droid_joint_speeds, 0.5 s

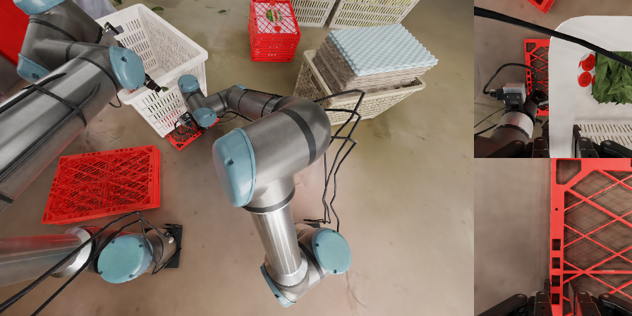R joints 118 -50 85 -126 -90 74, 559 151 15, 2 2 -100, 72 69 3, 24. L joints 80 -91 102 -120 -103 35, 558 274 305, 27 -28 -92, 72 69 0, 27. Camera 64 -2 756, 40 -4 -91, -3 -100 3

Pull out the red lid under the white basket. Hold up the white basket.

[0.00, 0.00, 0.00, 0.00, 0.00, 0.00, 1.00, 0.10, 0.10, -0.22, 0.21, -0.12, 0.07, 1.00]
